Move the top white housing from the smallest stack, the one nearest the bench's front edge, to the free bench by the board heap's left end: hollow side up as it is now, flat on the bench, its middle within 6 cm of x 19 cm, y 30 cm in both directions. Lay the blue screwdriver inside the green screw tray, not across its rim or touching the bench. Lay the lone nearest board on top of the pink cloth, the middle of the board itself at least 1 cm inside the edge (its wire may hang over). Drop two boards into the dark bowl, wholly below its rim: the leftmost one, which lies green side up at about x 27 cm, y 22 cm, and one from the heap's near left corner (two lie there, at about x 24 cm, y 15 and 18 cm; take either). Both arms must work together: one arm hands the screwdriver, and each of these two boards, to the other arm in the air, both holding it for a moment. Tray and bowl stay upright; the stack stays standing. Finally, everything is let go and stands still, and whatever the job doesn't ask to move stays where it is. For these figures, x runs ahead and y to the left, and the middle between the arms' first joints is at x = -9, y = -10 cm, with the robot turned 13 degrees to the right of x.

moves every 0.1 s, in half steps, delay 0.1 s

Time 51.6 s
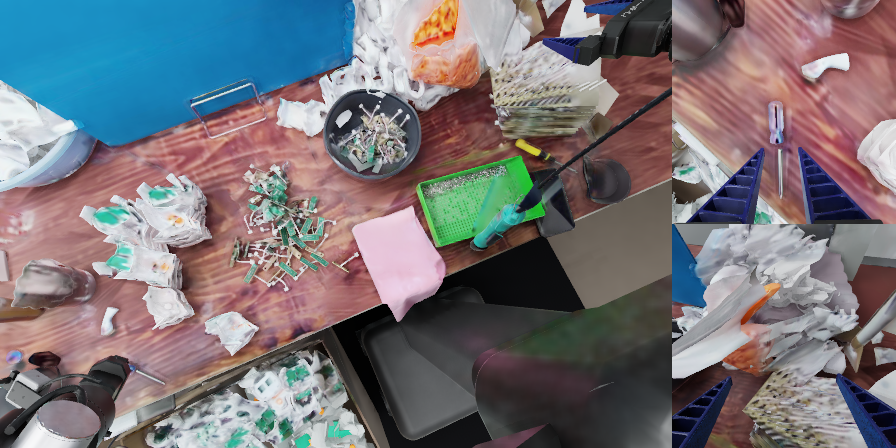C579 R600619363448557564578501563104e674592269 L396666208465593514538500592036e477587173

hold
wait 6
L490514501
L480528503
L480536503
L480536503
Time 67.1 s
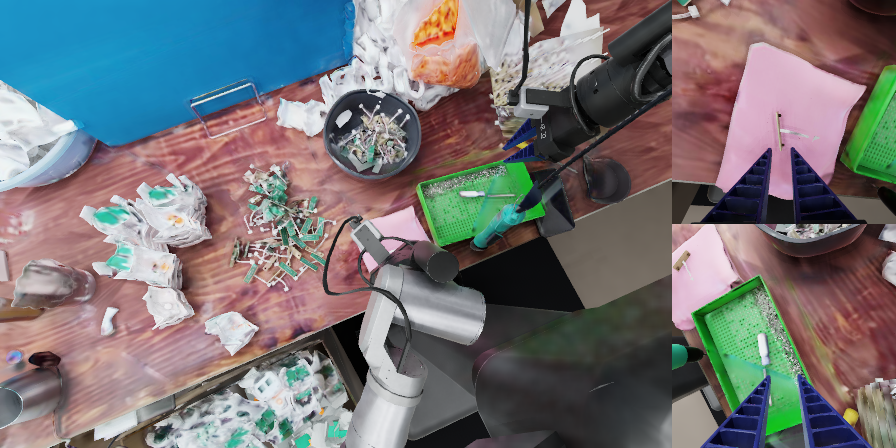C579 R584648313459591491512516598028e667583292 L531667263505595530575477562021e507611184

L424474489496540510500
L418494492494546511500
L412502492494548511500e398450515
L414502493494548511500e401442515
L411502493493548513500
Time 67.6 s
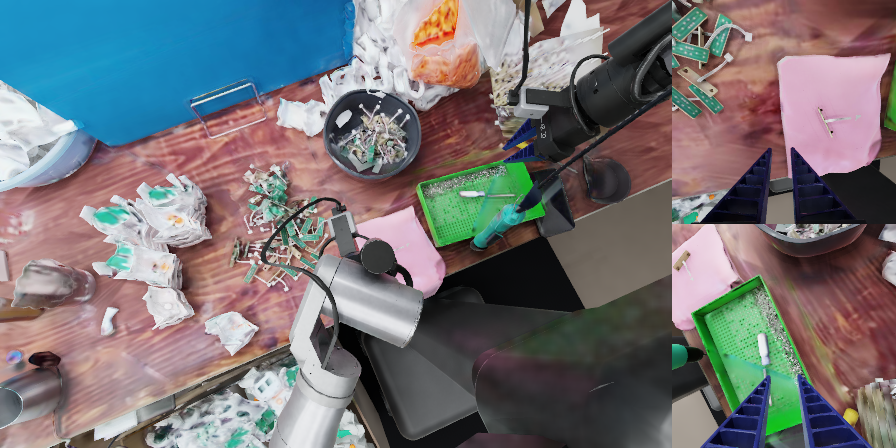C579 R584648313459591491512516598028e667583292 L513663259509597522595485527021e487603186

L415504492493546510500
L415504492494546511500
L414502490494548511500
L417502490493548510500
L415502492492546511500
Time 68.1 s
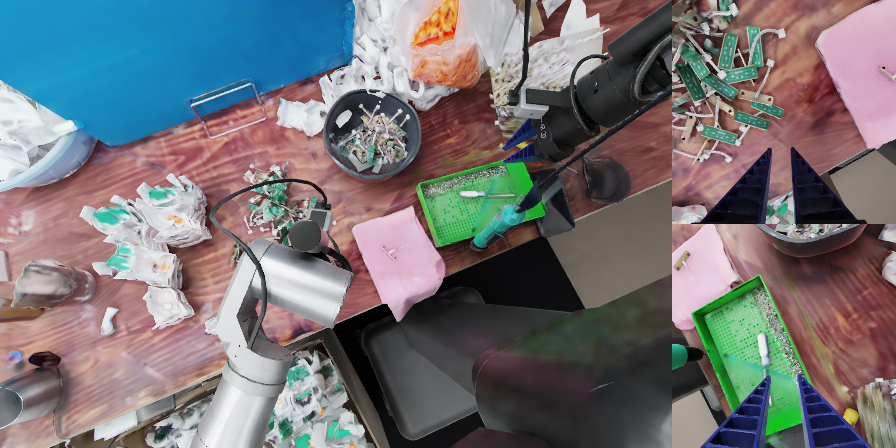C579 R584648313459591491512516598028e667583292 L492664256508599511598494481021e471589189

L417502490492546511500
L418504489493546510500
L425504490493542510500
L433502490493538507500
L453502493496528504500
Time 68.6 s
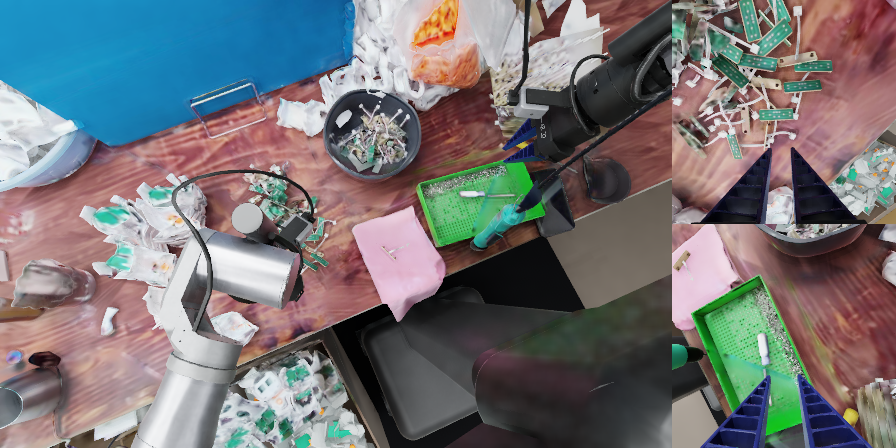C579 R584648313459591491512516598028e667583292 L472665254502600502581499441021e463580192

L465502496497516506500
L484502499497508503500
L493500499
hold
hold
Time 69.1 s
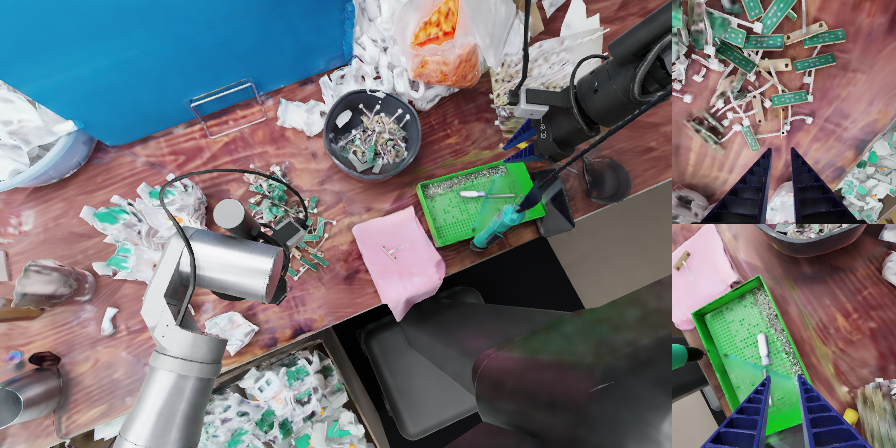C579 R584648313459591491512516598028e667583292 L467665253500600500574500433021e462578193

hold
L497514497500502500500
L497530497500504500500
L500538494
L501538496500502500500
L501532499
L503528497
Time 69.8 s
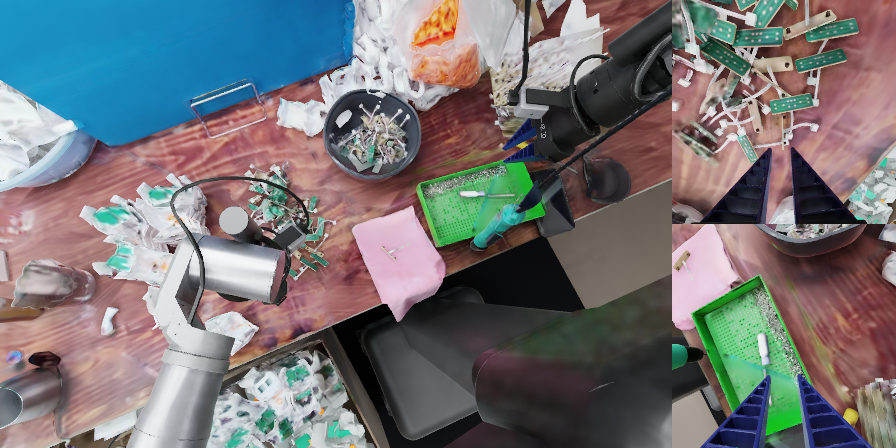C579 R584648313459591491512516598028e667583292 L466672253500600500572500431021e463581193

L501520499
L500514500
L500508500500500500478
L501504501500500500478
L500500503501500499492
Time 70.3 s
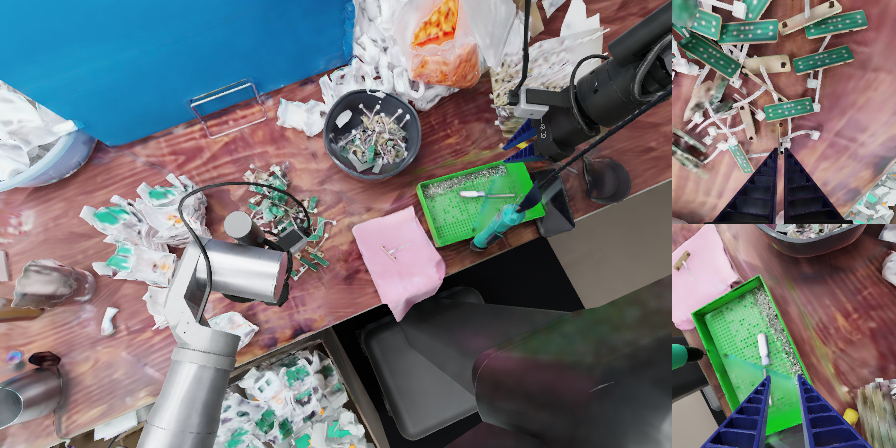C579 R584648313459591491512516598028e667583292 L466676252500600500572500431005e464583194

hold
hold
hold
hold
R487494501499504501500 L500480500
R475490503496506504500 L500460500
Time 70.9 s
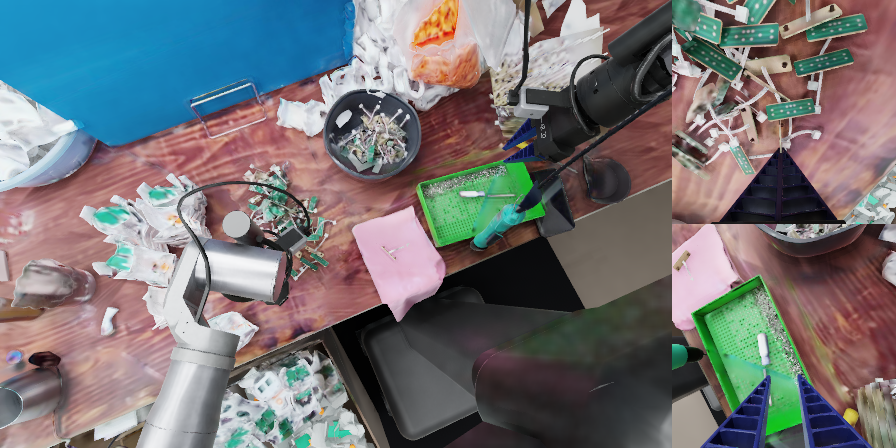C579 R583648313459591491513516598028e666583292 L466675252500600500572500431001e464582194

R453484504492508509500 L509428511503498497499
R442480505489512511500 L516406518504496496499
R425474507486514514500 L534412551514486489499
R415470509483516517500 L557430576521478479499
R411468510482518518500 L570448592525474474499
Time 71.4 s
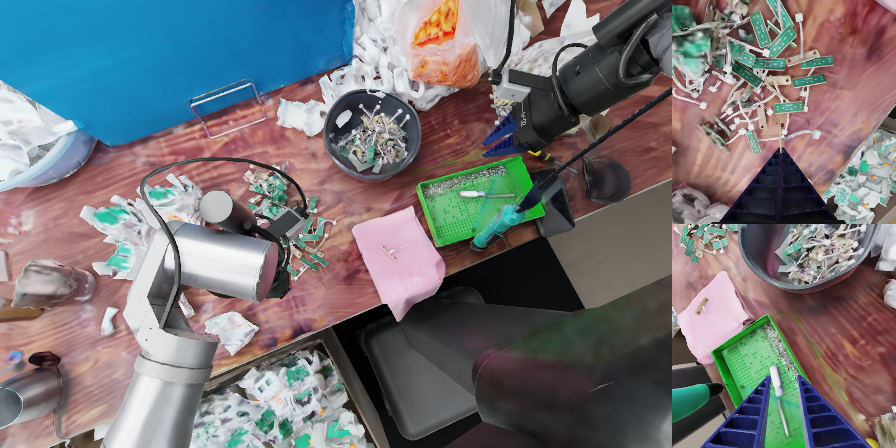C579 R569643315449585486521528594028e659587296 L472657259508600506578498438001e461576193

R411468510482520518500 L574460599527472473499
R410466512485518518500 L578466600527472470499
R408466510485518518500 L575464600525470472499
R410466509483518517500 L575464597525470472499
R411466510483518517500 L575462597527472470499e537558522
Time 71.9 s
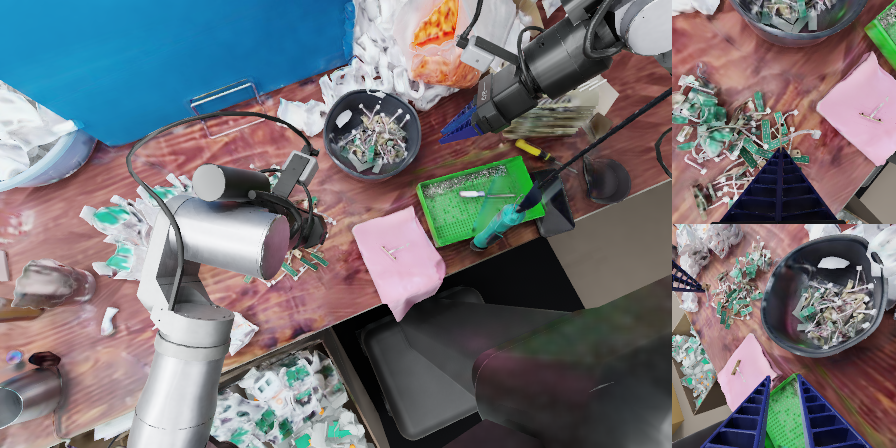C579 R546635317434573484531546583028e646592299 L491648283527591533591488461001e466586198

R414468510483518517500 L577464596527472470499e544562524
R418470509483516517500 L575462597527470473499
R431474507487514516500 L570466586523474474499
R442478507490512513500 L565470576521478476499
R458484503493508507500 L547478555515484484499
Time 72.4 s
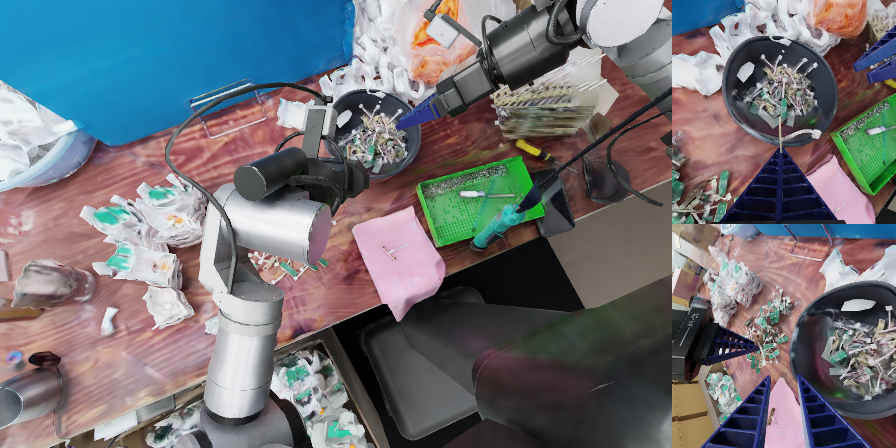C579 R526628319422561485535562570028e634596299 L509639307534572560594471482001e476599204

R469488503494506506500 L534482537511490489499
R482492501 L517488520506496494499
R494498500 L509494506
R497496500 L503496503
R497498500
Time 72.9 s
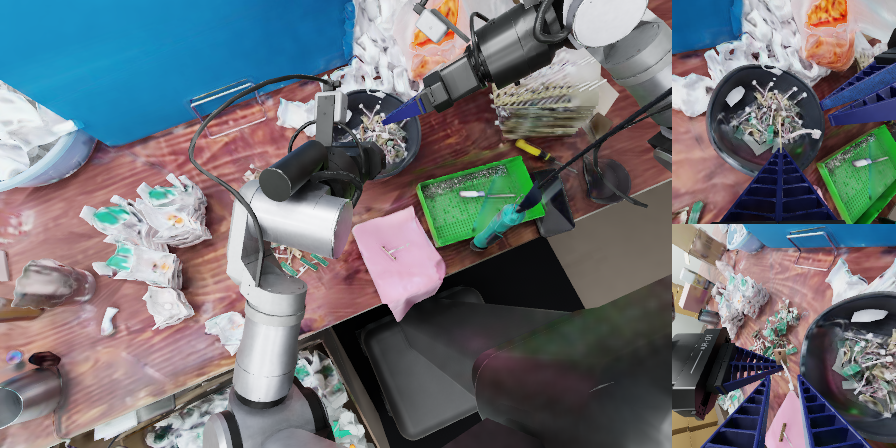C579 R521626320419558486535566567028e630596299 L514637314535566567593465486001e481604206

R497498500
R496498499
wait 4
R486506497
R470514496
R465520493
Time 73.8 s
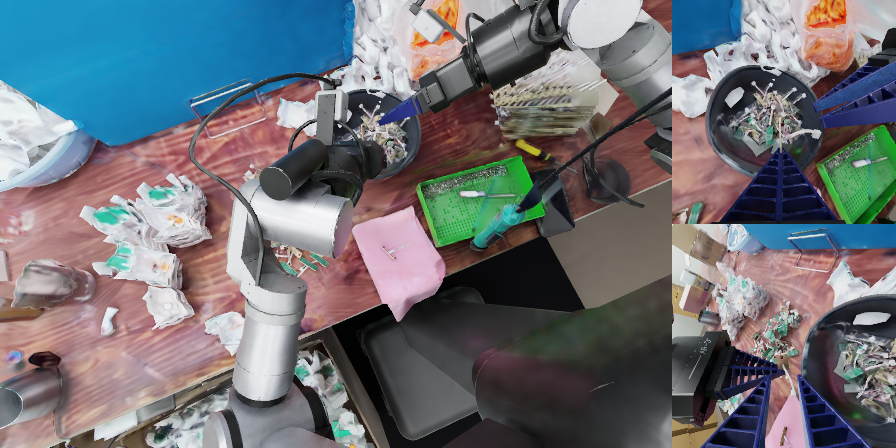C579 R519627320419557486535566567028e629597299 L515636314535566567593465486001e481604206

R466522494
R473518496
R479516496
R486512497
R490510496
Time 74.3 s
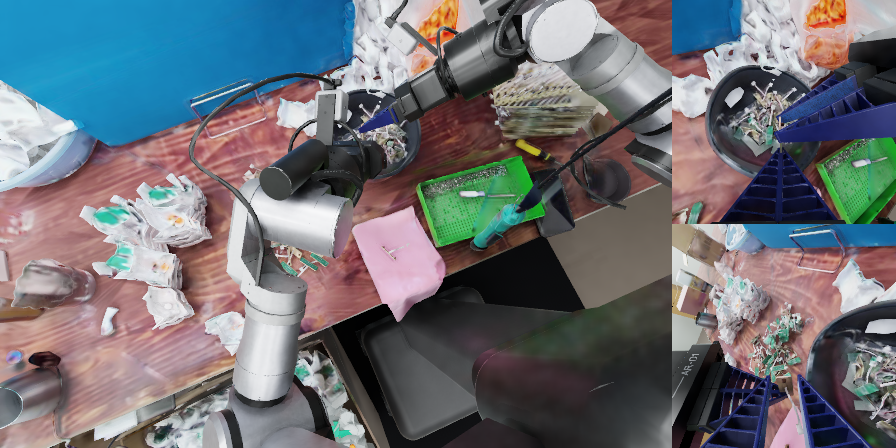C579 R512631318419557486535566567028e622597298 L515636314535566567593465486001e481604206

R494506500500498500471
R499502499500498500471
R500500500500500500485
R500500500500500500487
R501500499500500500487
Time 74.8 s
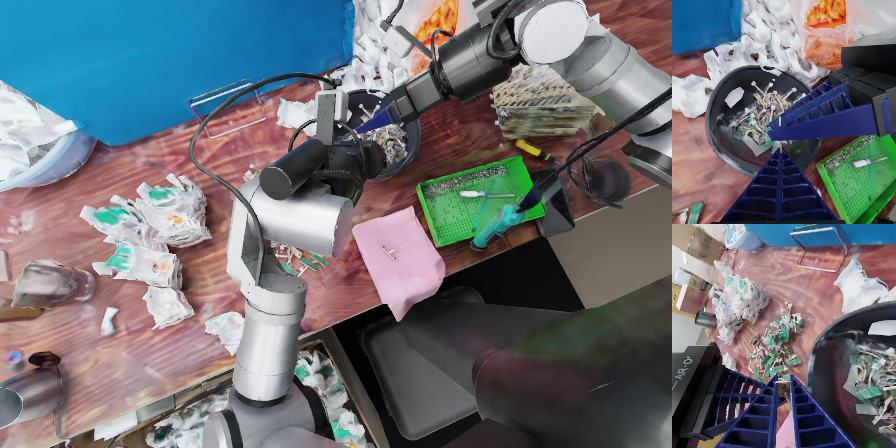C579 R510632318419557486535566567014e621597298 L515636314535566567593465486001e481604206

R501500499500500500487
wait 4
L500500500500500500523
L499500499500500500523
L493486484500500500515
L484474470
R506514506501500490490 L459484448494504506500
R511528511503500483490 L440498430487508513500
